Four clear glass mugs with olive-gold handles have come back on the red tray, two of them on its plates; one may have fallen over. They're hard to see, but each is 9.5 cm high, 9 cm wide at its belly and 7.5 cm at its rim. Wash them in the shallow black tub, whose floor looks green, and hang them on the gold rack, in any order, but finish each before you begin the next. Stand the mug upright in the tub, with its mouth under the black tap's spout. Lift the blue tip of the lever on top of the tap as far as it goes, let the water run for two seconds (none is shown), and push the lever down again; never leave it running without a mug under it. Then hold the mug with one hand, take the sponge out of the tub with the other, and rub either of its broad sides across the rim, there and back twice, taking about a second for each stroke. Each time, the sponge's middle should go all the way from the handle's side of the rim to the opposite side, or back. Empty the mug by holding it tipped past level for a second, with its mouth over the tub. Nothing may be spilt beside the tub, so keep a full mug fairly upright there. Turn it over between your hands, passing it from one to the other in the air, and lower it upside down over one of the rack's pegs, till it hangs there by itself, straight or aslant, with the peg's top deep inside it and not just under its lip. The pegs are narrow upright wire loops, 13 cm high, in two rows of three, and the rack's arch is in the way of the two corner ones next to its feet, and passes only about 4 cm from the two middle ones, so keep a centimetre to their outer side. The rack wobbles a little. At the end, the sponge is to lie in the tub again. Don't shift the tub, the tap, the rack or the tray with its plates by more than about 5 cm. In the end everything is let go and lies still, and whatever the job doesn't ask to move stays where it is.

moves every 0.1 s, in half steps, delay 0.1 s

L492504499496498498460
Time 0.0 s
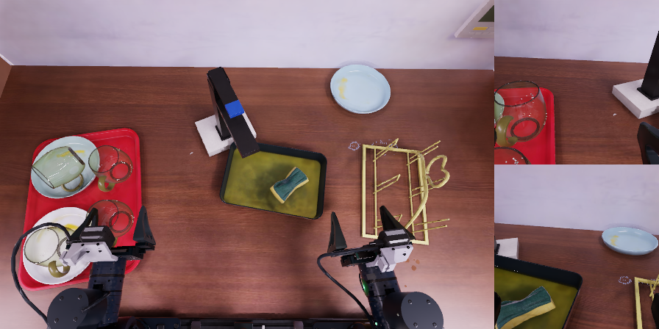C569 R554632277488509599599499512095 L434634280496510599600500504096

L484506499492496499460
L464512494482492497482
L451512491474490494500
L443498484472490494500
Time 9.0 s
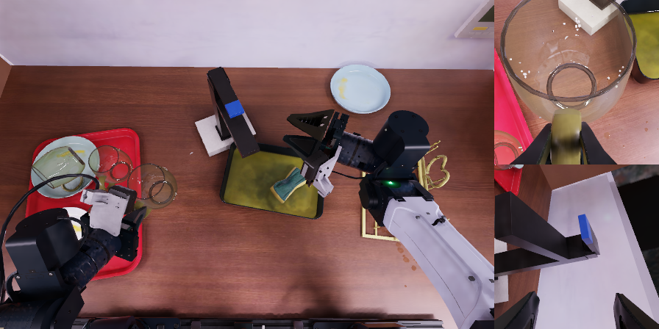C569 R518613314410511543502404528047 L446635280525569568594499465017

R467488514527478484500 L566482524514522495490
R461488518529476482500 L582482527514528493490
R471488514525480486500 L559480520512520493490
R467488514525482490500 L561478518512520495490
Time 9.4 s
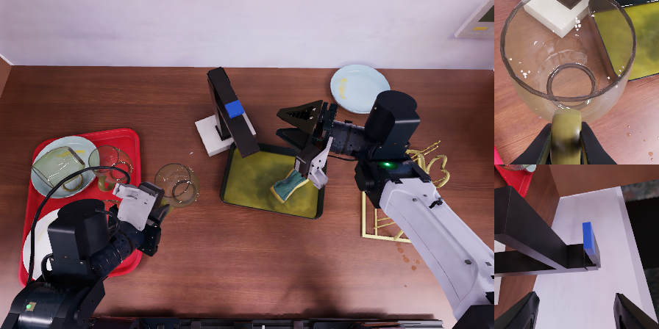C569 R514612317408515536492403521047 L457639282534569564589498454017

R459492515521484491500 L572476524514524497490
R447496517517484491500 L588476527514530495490
R461496513516488493500 L562474522512520495490
R471496512512494495500 L564466524516522495490
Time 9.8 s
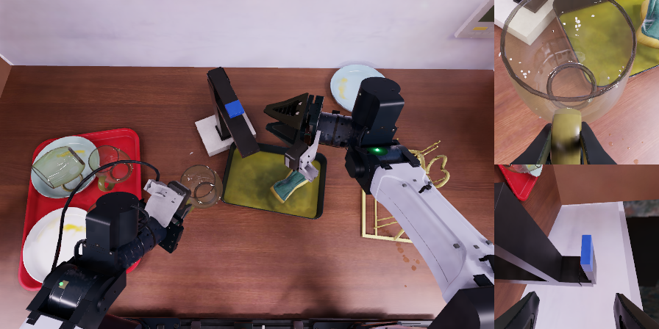C569 R508612319406517530486402512047 L468643283541570558582498443017

R475500514508496497500 L574456531520524495490
R471502514506498498500 L590456534522530495490
R477502511 L568450530520524495490
R485496511 L558448530520520495490
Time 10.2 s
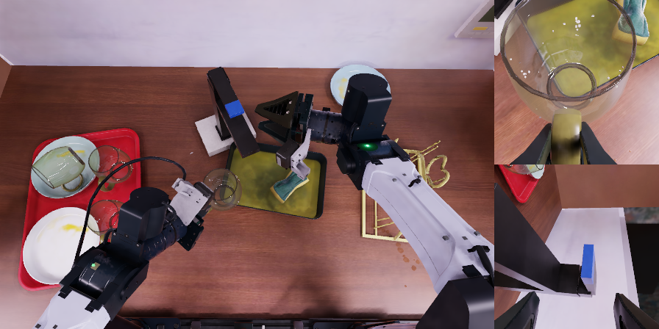C569 R505613320406518528484402509047 L477647284547571552575499434017

R491492511 L554450531518518495490
R493492508 L556452529518520495490
R493492508 L552452529518518495490
R492492506 L540446530520514493490
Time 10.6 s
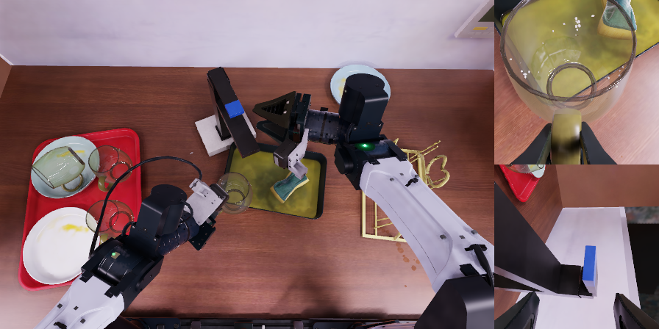C569 R504613320406518529484402509047 L483650283549574547571499429017

R492494504 L530452524516512493490
R496498502 L521458521514510495490
L519464519512510495490
L519468515510508495490
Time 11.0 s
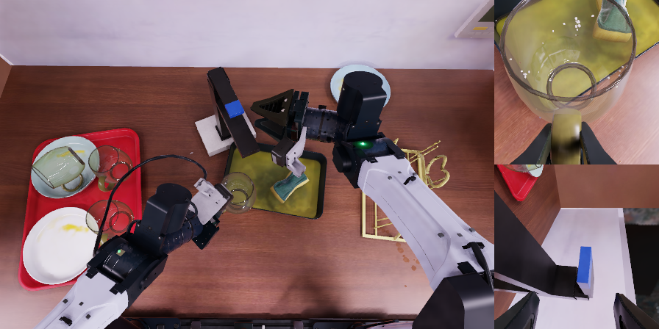C569 R503612321406518529484402507047 L484651283549573547570499428017

L517474513508508497490
L517478511508508497490
L515482509506508498490
L515482509506508498490
L515482509506508498490
L515482509506508498490
L515482509506508498490
L515482509506508498490
L512482507506508498490
L510482505506506498490
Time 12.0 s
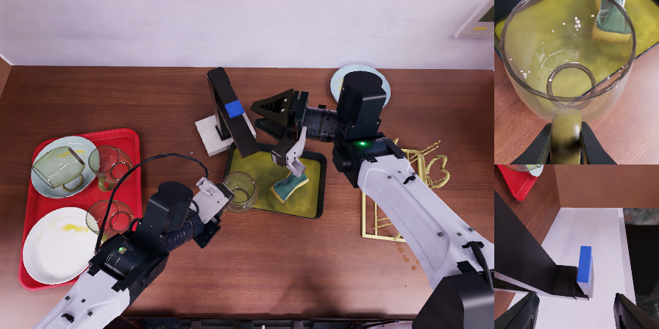C569 R503612321406518529484402507047 L485651284550573546568500427017

L508484503504504496490
L508484503
L506484506
L504484506
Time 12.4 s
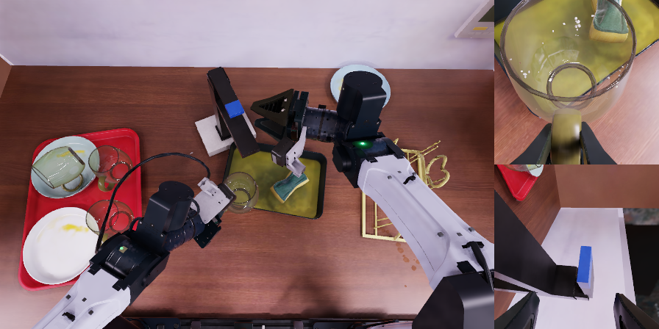C569 R503612321406518529484402507047 L486650284550573546567500426017

L504484506
L502486506
L500490504
L500494504
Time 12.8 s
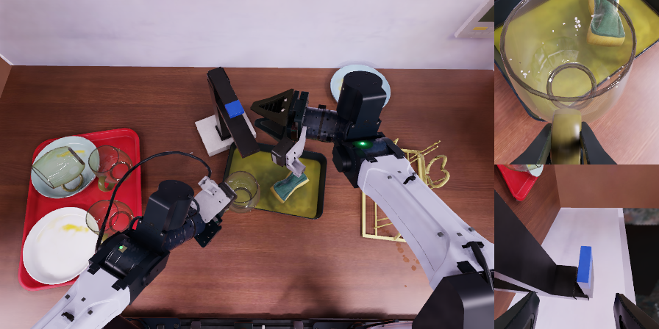C569 R503612321406518529484402507047 L486649284552573545566500425017

L498494502
L498494502
L500496502
L500496502
L500496502
L500496502
L500496502
L500496502
L500496502
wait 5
R488498503 L505502512502500498490
R476498508 L508504526504500494490
R455500513502500500500 L515520545
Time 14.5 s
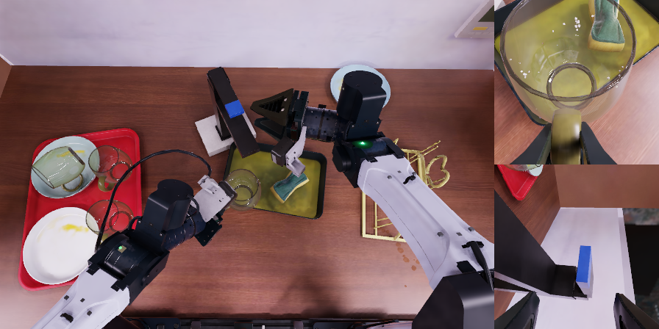C569 R503612321406517529484402506047 L487647286553570548566501425017

R439504516 L516546559494500496490
R443508516 L514566559490502503490
R455508515494502500500 L509574552489504509490
R477506511494504500500 L508568538491504509490
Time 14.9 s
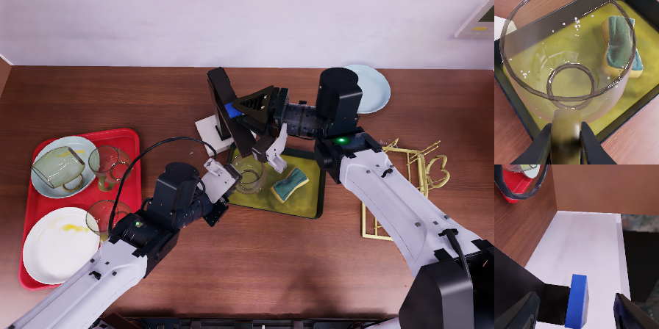C569 R494612323405517527483401503047 L491651296555568549567499426017

R491502509496504500500 L506558528494504506490
R496500504 L501548514496504506490
R496500502 L499542508496504506490
L496534502496504504490
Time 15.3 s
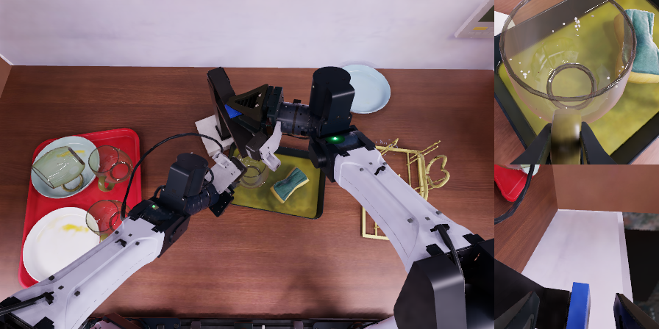C569 R492613324406517528483402503047 L493657301554569548567499425017

L496528500496504504490
L494526496496502504490
L494526496494502504490
L494526494494502504490
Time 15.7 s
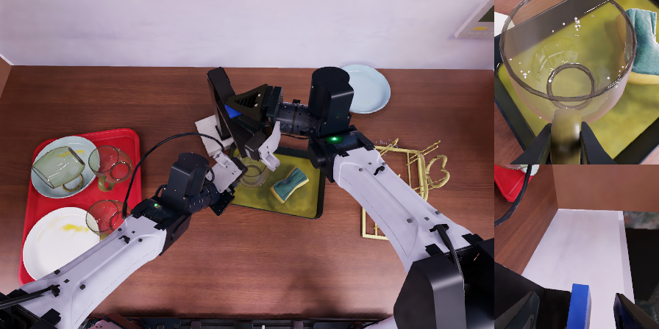C569 R492613325406517529483402505047 L493658302555569548566500425017

L494526494494502506490
R500490502490500501482 L494524494494502504520
R498480502482500499482 L496516494496502504520
R496468504468500496491 L496510496498502502516
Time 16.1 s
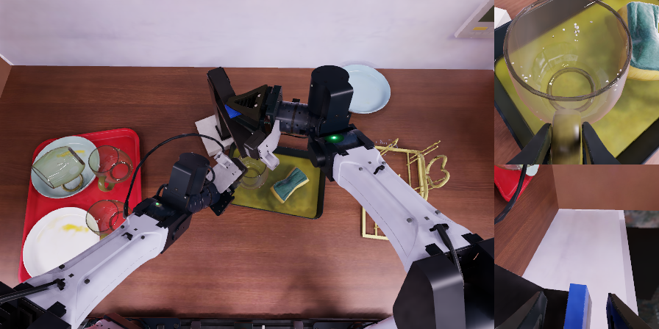C569 R492612325406518528483402508033 L493659302554569547566500425028

R496460506462502496500 L496514492
R493454512460502497500 L494516492
R491448517460504497500 L494516492
R489446521462506496500 L494516492
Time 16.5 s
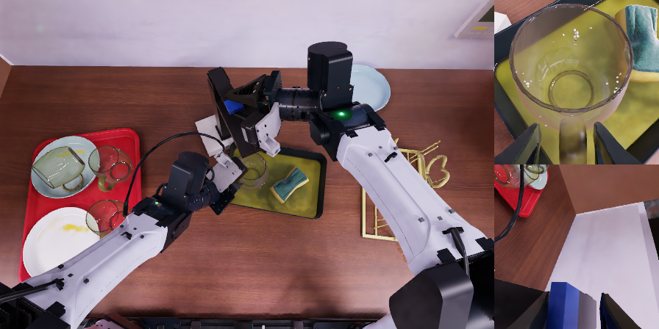C569 R491607326407529523480408533029 L493659302555569547565500424036

R489450521466506496500 L494514494
R491466515478504497500 L494512494
R491474515480504497500 L496510494
R493482512476504496500 L496510494
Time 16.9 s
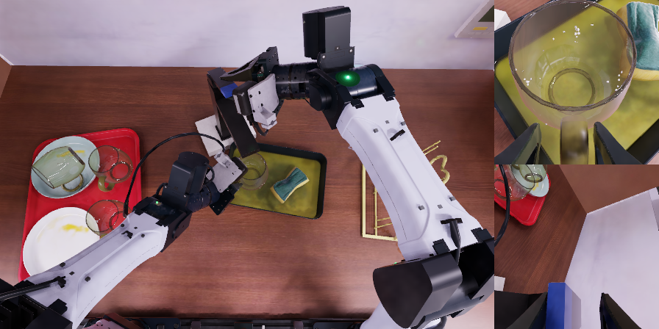C569 R490600330409536520478417551029 L493660302555570547565500424036

R493484510480502495500 L496508494
R493486508486502497500 L498506496
R493486508486500497500 L498504498
R494490504490500499500
